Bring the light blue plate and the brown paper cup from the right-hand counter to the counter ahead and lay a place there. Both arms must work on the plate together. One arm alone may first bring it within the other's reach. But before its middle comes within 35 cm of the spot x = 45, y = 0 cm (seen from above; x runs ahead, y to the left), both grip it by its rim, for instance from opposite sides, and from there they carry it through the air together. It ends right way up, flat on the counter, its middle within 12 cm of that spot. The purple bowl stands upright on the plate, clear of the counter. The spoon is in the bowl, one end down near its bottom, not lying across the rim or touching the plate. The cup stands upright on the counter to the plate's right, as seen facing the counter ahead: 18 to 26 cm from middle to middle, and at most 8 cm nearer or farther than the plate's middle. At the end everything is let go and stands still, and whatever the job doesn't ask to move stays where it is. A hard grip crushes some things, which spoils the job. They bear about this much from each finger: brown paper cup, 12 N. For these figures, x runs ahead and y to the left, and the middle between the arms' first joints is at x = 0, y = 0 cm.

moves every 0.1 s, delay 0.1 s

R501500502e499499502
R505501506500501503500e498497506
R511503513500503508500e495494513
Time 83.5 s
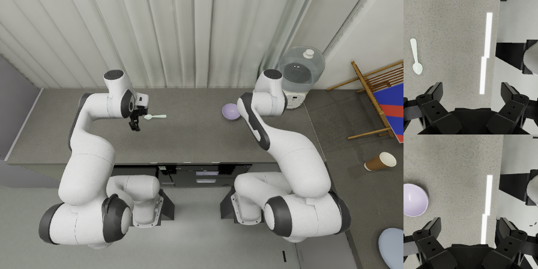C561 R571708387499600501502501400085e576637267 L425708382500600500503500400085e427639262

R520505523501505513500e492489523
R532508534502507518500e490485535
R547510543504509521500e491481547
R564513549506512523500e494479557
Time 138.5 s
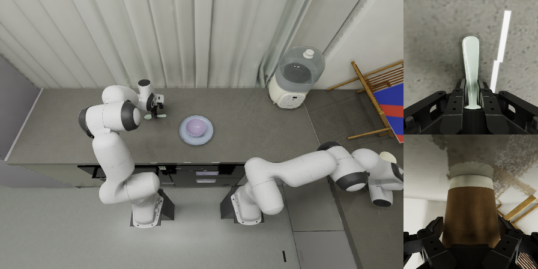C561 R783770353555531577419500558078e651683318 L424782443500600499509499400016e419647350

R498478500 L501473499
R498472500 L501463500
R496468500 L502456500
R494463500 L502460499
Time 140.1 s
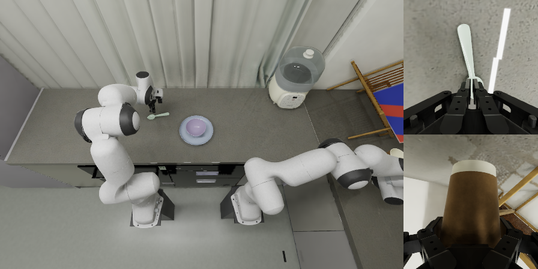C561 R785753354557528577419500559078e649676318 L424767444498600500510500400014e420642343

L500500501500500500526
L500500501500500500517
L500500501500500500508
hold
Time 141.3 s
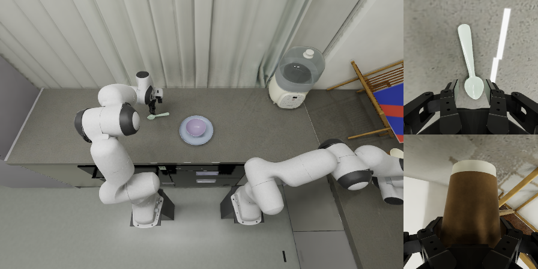C561 R786753354557528577419501559078e649676318 L424767444498600500510500401040e421642343

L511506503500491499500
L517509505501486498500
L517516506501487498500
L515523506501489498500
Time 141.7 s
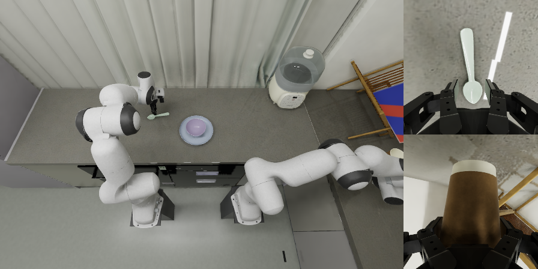C561 R786753354557528577419501559078e649676318 L426768444498600499519499402040e421643344

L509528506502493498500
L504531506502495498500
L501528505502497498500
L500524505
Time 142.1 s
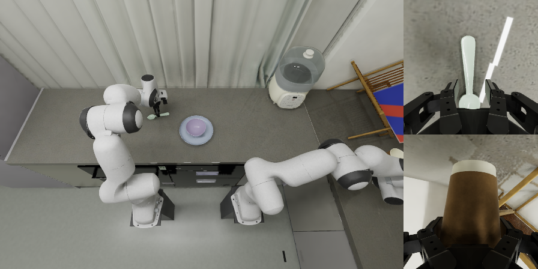C561 R786753354557528577419501559078e649676318 L429776444499600498526498403040e421646349

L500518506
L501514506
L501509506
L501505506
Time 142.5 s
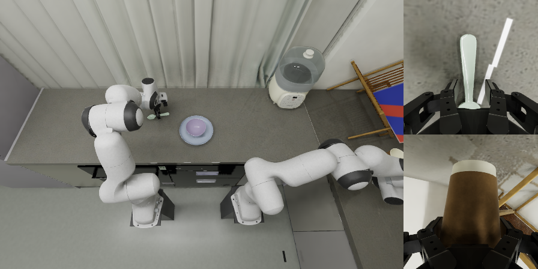C561 R786753354557528577419501559078e649676318 L429781444500600498526498404040e421648351

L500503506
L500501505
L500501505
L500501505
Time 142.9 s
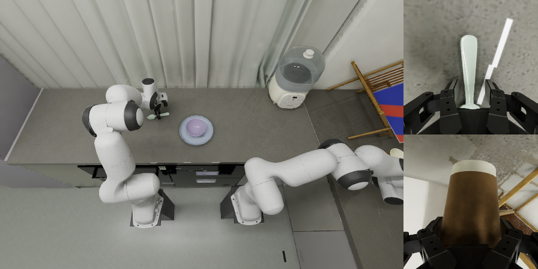C561 R786753354557528577419501559078e649676318 L430782444500600498527498404040e421648352

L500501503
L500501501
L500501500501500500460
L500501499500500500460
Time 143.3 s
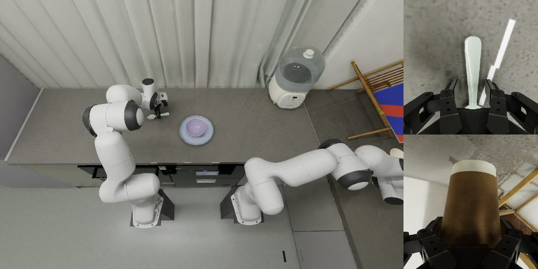C561 R786753354557528577419501559078e649676318 L430782446500600500527500404038e421649352

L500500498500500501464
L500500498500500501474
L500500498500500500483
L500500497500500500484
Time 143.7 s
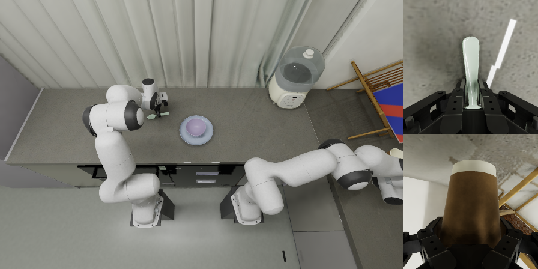C561 R786753354557528577419501559078e649676318 L430782446500600500527500404016e421649352

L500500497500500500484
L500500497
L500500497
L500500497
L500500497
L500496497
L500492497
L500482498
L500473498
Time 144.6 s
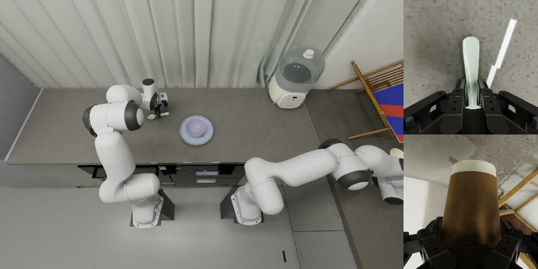C561 R786753354557528577419501559078e649676318 L430782446500600501527501404016e421648351

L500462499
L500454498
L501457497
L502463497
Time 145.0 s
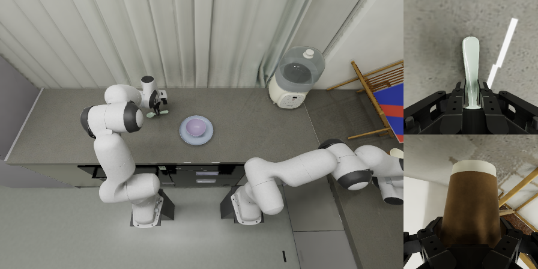C561 R786753354557528577419501559078e649676318 L429773446498600502527502404016e422645348

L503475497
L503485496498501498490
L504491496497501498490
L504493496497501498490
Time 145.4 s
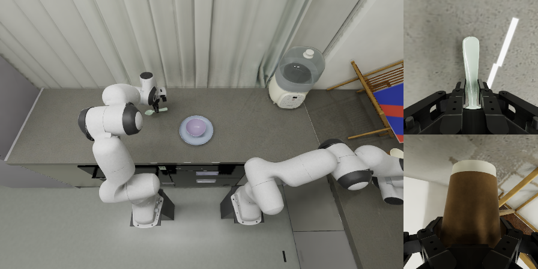C561 R786753354557528577419501559078e649676318 L429769446498600502527502404016e422643345

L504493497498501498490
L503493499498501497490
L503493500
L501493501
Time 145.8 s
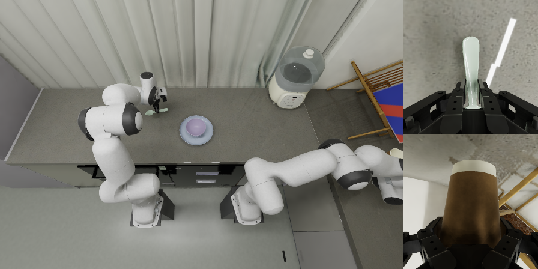C561 R786753354557528577419501559078e649676318 L430768445499600500527500404016e422643344

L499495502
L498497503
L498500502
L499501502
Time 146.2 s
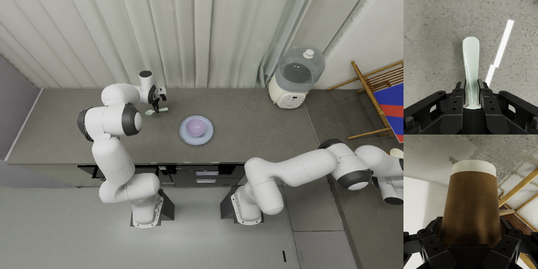C561 R786753354557528577419501559078e649676318 L429766445500600500526500404016e422642344

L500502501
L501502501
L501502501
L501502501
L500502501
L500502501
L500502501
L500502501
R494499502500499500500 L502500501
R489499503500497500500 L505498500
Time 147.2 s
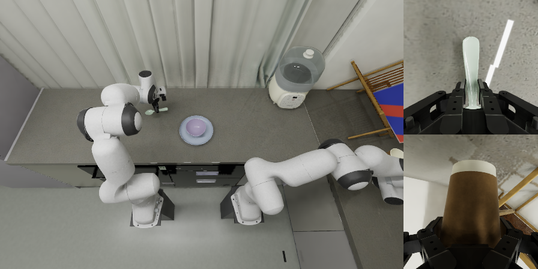C561 R786752354557528577419501559078e649676318 L429767445500600500526500403016e422643344

R479499506500495500500 L510493498501499499490
R469499508500493500500 L515490496
R452498513501490500500 L522483492501499497490
R439497516501487500500 L527477488502499496490
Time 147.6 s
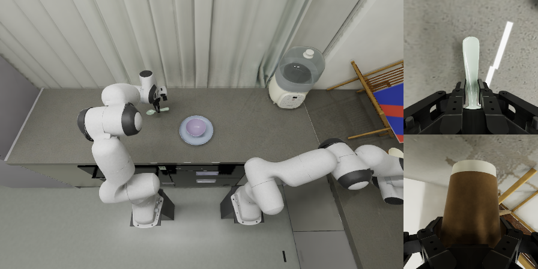C561 R783753355554529579417500556078e648674318 L432766445502600500526499403016e423642344

R423496519500483499500 L535470483502499495490
R411494522500481499500 L540465477502500495490
R403492523501480498500 L546463471503501494490
R398491524501479498500 L551463467503501494490
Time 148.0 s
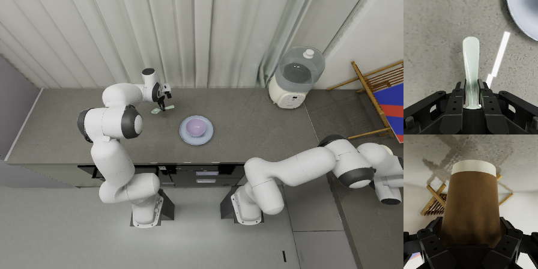C561 R765753360541530586410499543078e643666318 L444759444509600501527499404016e424640340

R396491525501479498500 L554466464503501493490
R396490525502479498500 L555469463503500493490
R396490525502479498500 L556474462503500493490
R397490525502479498500 L556478463504500493490
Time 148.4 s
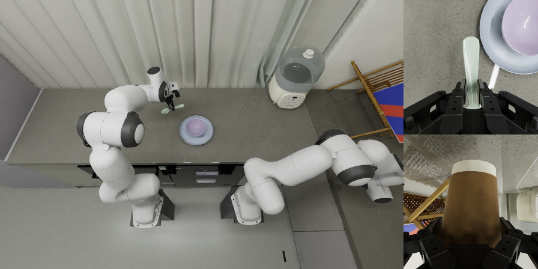C561 R736752368519531593402499520078e634655317 L465749437520598503526498404016e429636331

R398490524502479498500 L556484463504500493490
R399489524502480498500 L556489465505499492490
R400489525503480497500 L556498467506499492490
R400488525503480497500 L555504468506499492490
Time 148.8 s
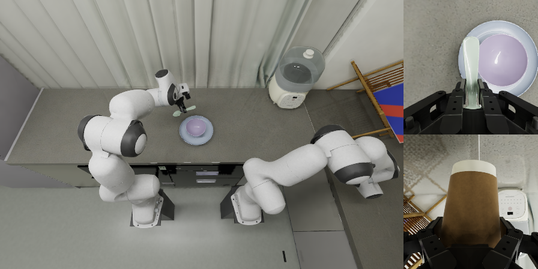C561 R713752374502531595400498502078e626648317 L482744429529596504526497403016e432634325

R400489525503479497500 L553513469506499493490
R400489524503479498500 L551518471506499493490
R401489523503479498500 L541527476505499495490
R401489523503479498500 L533536481505499496490
